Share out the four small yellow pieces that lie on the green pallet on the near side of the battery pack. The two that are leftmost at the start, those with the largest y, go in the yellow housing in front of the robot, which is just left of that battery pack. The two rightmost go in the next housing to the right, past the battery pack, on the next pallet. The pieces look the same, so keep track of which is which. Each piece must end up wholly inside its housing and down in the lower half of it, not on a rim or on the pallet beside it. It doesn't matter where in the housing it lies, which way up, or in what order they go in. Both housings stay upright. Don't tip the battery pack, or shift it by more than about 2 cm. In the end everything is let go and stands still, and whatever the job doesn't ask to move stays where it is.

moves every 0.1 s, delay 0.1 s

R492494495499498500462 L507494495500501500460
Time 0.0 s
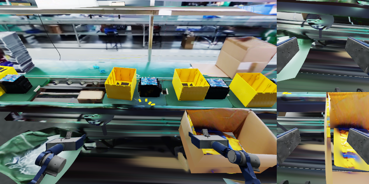C541 R592689371496567574600503502086e599639241 L402692366499569572600497504086e401639238 E500541

R485491489498495499462 L514487491501501500460
R476484484496492498485 L523480485502501500473
R468479478495490498500 L530474480502502500485
R466475477496490498500 L532473477501502500494
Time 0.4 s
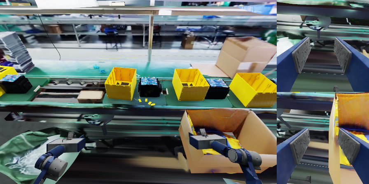C541 R581681366490570570599502512050e598639240 L412684360501568573600498501039e406639232 E500541

R465476477495490498500 L531473478501502500500
R465477477495489498500 L531473478502502500500
R466476478495489497500 L531473478502502500500
R465476477495490497500 L531472478502502500500
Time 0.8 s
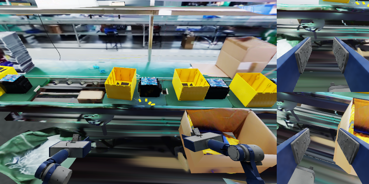C541 R567672357482575564597501526049e597639241 L424673351503567574600498497037e414638225 E500541

R465476478496490498500 L531473478501502500500
R466476478495489498500 L531472478501502500500
R466476477495489498500 L532472478502502500500
R468478479496490498500 L528475480
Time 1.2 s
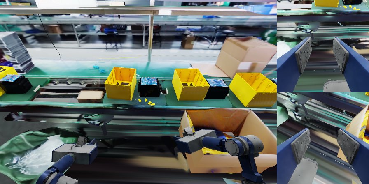C541 R549659347474580554591501542049e592638249 L440660340506565575600500493037e425635217 E500541

R472481482496492498500 L525478483501501500500
R485490490498496499500 L513487491
R498499497 L502497499
R502503498
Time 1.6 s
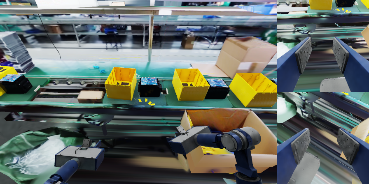C541 R541653343471581551587501549049e588637255 L446654336507565576600500491037e430632212 E500541

R502503497
R502503498
R501503498
R501502498
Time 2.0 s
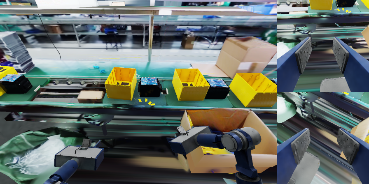C541 R542653343471581551587501549049e588637255 L446654336507565576600500491037e430632212 E500541

R501501499
hold
B505499501
B510498501
B515497500
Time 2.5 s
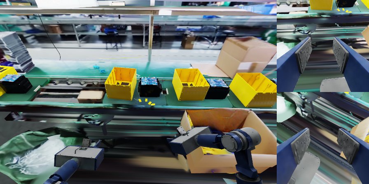C541 R543656335472582551588501548049e588639247 L447656330507565576600500490037e430634207 E500541

B518496500
B518496500
B518495500
B518495500
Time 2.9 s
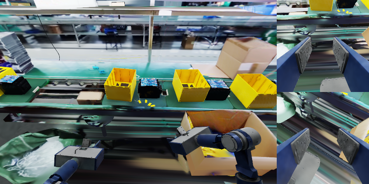C541 R547649338472582551588501548049e592632250 L451649333508565576600500490037e433627210 E500541

B518495500
B519495500
B519495500
B519495500
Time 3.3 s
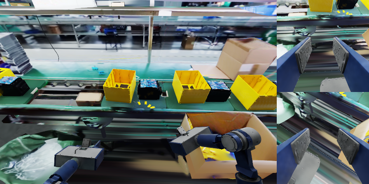C542 R543655334471582550587501549049e589639247 L448656328507565576600500491037e431634205 E500541

B519495500
B519495500
B519495500
B519495500
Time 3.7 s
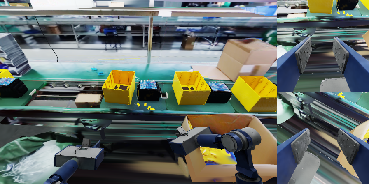C541 R545653336471582550587501549049e590637249 L449654331507565576600500491037e432632207 E500541

B518495500
B518495500
B518495500
B518495500
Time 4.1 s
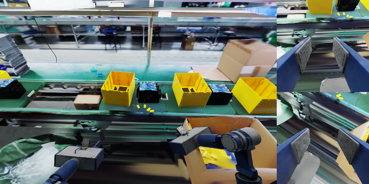C541 R542652338471582550587501549049e589636250 L447653332507565576600500491037e431631208 E500541

B519495500
B519495500
B519496500
B519496500
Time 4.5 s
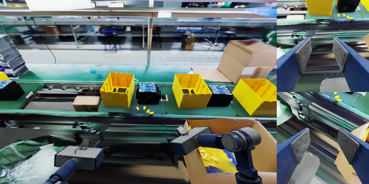C540 R543650340471582550587501549049e590634252 L447651333506565576600500492037e432629210 E500541

B519495500
B519495500
B518495500
B518495500
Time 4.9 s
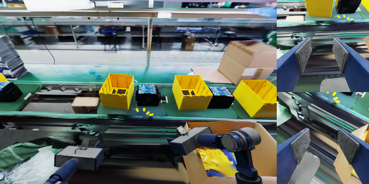C541 R543651338471582550587501549049e589635250 L447652331507565576600500491037e431630208 E500541

B518495500
B519495500
B519495500
B519495500
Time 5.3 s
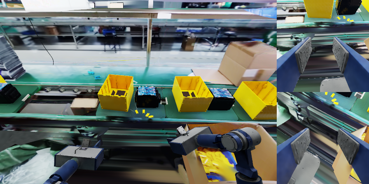C540 R544654338471582550587501549049e590638250 L448655332507565576600500491037e432633208 E500541

B519495500
B519495500
B518495500
B518495500
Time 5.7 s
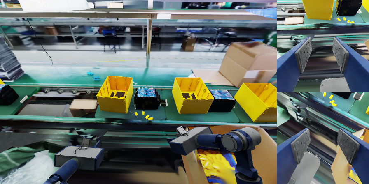C541 R542654337471582550587501550049e589637250 L446654330506565576600500492037e432632206 E500541

B518495500
B519495500
B519495500
B519495500
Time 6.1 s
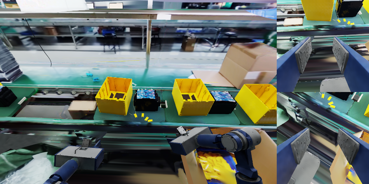C541 R543652341472582550588501548049e589635252 L447652335507565576600500491037e431630212 E500541

B519495500
B519495500
B519495500
B519495500
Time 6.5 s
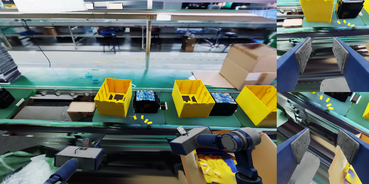C540 R542653340471582550587501549049e588637253 L446654334507565576600500492037e430632211 E500541

B518496500
B518496500
B518496500
B519495500
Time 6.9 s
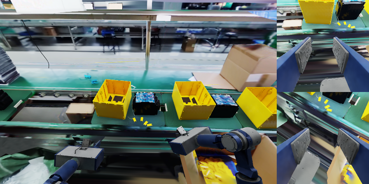C541 R543651337472582550587501548049e589635249 L447652331507565576600500491037e430630208 E500541

B519495500
B519495500
B519495500
B518495500
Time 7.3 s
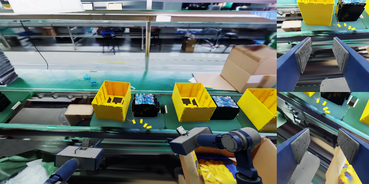C541 R542653338471582550587501550049e589637251 L447654331506565576600500492037e432632208 E500541

B518495500
B518495500
B519495500
B519495500
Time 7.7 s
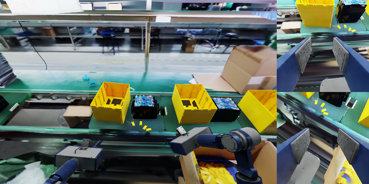C541 R543652336472582550587501548049e588636248 L447653331507565576600500491037e430631207 E500541

B519495500
B519495500
B519495500
B519495500
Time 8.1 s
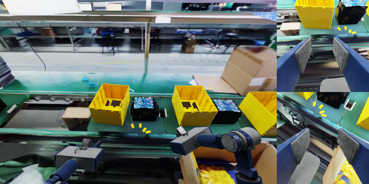C541 R541653339472582551588501548049e586636251 L445653334508565576600500490037e428631211 E500541

B518495500
B518495500
B518495500
B519495500
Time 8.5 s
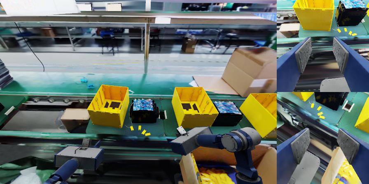C541 R542654337471582550587501549049e588637249 L446654331507565576600500491037e430632208 E500541

B519495500
B519495500
B519495500
B519495500
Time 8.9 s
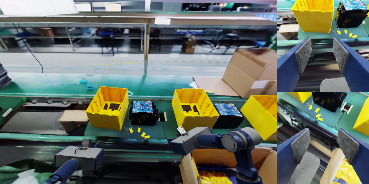C541 R543653339471582550587501549049e588637251 L447654333507565576600500491037e430632210 E500541

B518495500
B518495500
B518495500
B519495500
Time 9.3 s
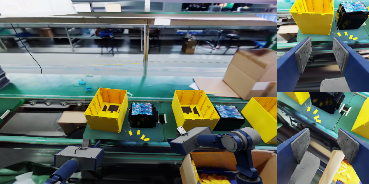C540 R543651338472582551588501548049e588635250 L447652333508565576600500490037e430629210 E500541

B519496500
B519496500
B519495500
B518495500
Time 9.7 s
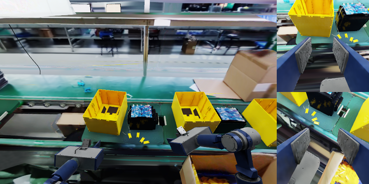C541 R543651339471582550587501550049e590635252 L448652332506565576600500492037e432630209 E500541

B518495500
B518495500
B519495500
B519495500
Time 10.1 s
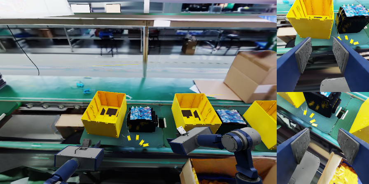C541 R544652338471582550587501549049e590635250 L448652331507565576600500491037e432630208 E500541

B519495500
B519495500
B519495500
B519495500
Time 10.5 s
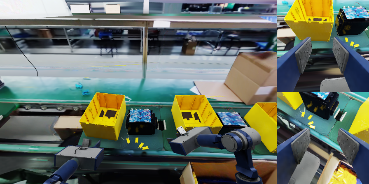C541 R548653339471582550587501549049e594636252 L452653333507565576600500492037e436631210 E500541

B518495500
B518495500
B518495500
B519495500
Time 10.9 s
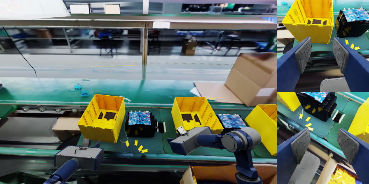C541 R547655338471582550587501549049e593639251 L452656333507565576600500491037e435633209 E500541

B519495500
B519495500
B519495500
B518495500
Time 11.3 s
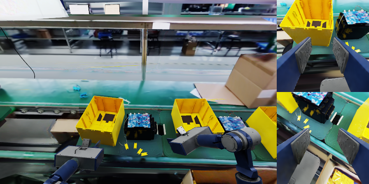C541 R544654343471582550587501549049e591638255 L449655337507565576600500491037e433633213 E500541

B518496500
B518496500
B519496500
B519495500
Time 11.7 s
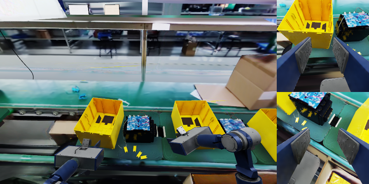C541 R541652338472582550588501548049e586635250 L445652332507565576600500491037e428630209 E500541

B519495500
B519495500
B519495500
B519495500
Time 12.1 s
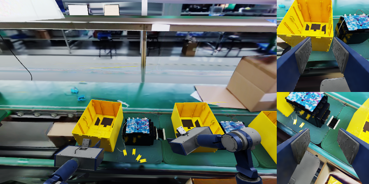C541 R545653340472582550587501548049e591637252 L450654335507565576600500491037e433631211 E500541

B519495500
B518495500
B518495500
B518495500
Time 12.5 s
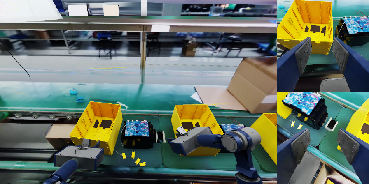C540 R543647336471582550587501550049e590631249 L447648329506565576600500492037e432626206 E500541

B514496500
B509497500
hold
hold
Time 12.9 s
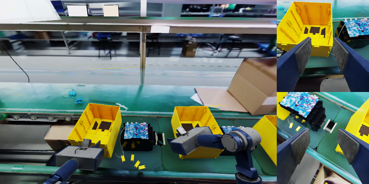C541 R543651334471582550587501549049e590634246 L448651328507565576600500491037e432629205 E500541

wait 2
L504501501e500500500
L515505503500502499500e500502505
L528510506499503498500e500504511
L540516508497504497500e501506518
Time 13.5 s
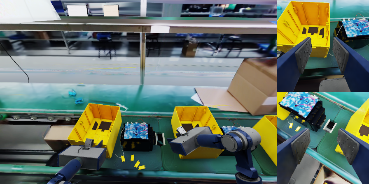C541 R543651334471582550587501549049e590634246 L454654329509565575599498490037e432630208 E500541

L548520508496505497500e501507524
L553525507495505497500e501507527
L554530506494505498500e502506530
L551534505494504499500e502505533
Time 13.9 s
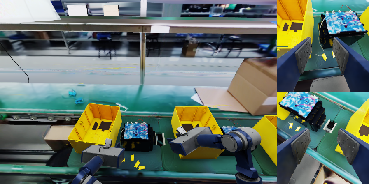C541 R543651334471582550587501549049e590634246 L476665332518570569598493483037e432632219 E500541

L545538504493503500500e501504535
L537541502492502502500e502502536
L527542502492500503500e502500535
L517542502493499504500e501499534
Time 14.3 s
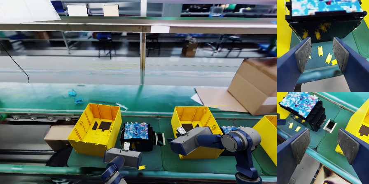C541 R543651334471582550587501549049e590634246 L492681333518578560598492481037e433634231 E500541

L509539502493498504500e501497532
L501535503494497505500e502496529
L495530504495496505500e502496525
L493524505496496504500e501496521
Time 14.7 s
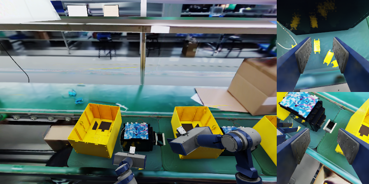C541 R543651334471582550587501549049e590634246 L494700333509585552599497487037e433632245 E500541

L493516504497497503500e501497515
L495509503e500498509
L498503501e500499503
hold
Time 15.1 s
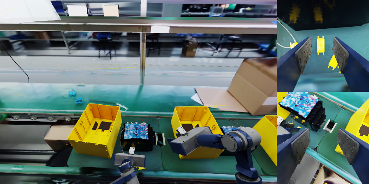C541 R543651334471582550587501549049e590634246 L492704334506587550599499490037e434631250 E500541

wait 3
L500501502500500501500
L499502503
L499503502
L500502502500499500500e507499495
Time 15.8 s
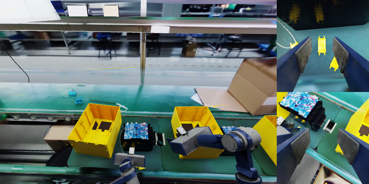C541 R543651334471582550587501549049e590634246 L492705335505587550599501489037e434631250 E500541

L499502502e508498495
L500502501
L500503502500499500500
L500502502
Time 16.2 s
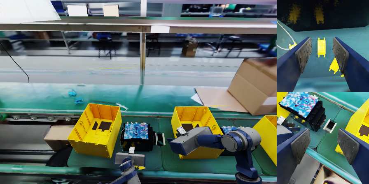C541 R543651334471582550587501549049e590634246 L491706335504587549600501491037e436631250 E500541

L500502501
L500503500
L500504500
L500502501
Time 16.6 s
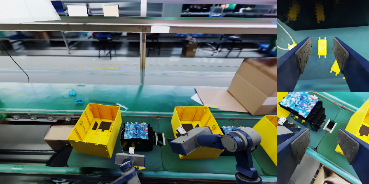C541 R543651334471582550587501549049e590634246 L491707336504587549600501491037e436630250 E500541

L500502500
L500503500
L500504500
L500502500
